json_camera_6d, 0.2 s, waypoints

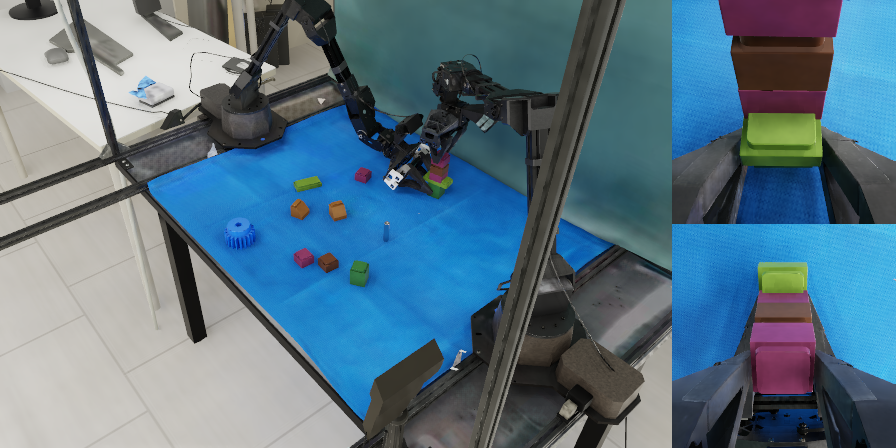R 242 -157 1403, 0 76 65, -61 52 -60, 31. L 232 -91 1469, 74 66 -14, -59 52 -62, 31. Camera 891, 0 -77 -64
{"right": {"position": [0.242, -0.157, 1.403], "rotation": [0.794, 0.391, -0.465, -0.608, 0.517, -0.603], "gripper": 0.031}, "left": {"position": [0.232, -0.091, 1.469], "rotation": [0.337, -0.538, -0.773, -0.585, 0.523, -0.619], "gripper": 0.031}}

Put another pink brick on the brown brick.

{"right": {"position": [0.242, -0.153, 1.407], "rotation": [0.794, 0.391, -0.467, -0.609, 0.515, -0.604], "gripper": 0.016}, "left": {"position": [0.232, -0.091, 1.469], "rotation": [0.337, -0.539, -0.772, -0.589, 0.519, -0.620], "gripper": 0.016}}
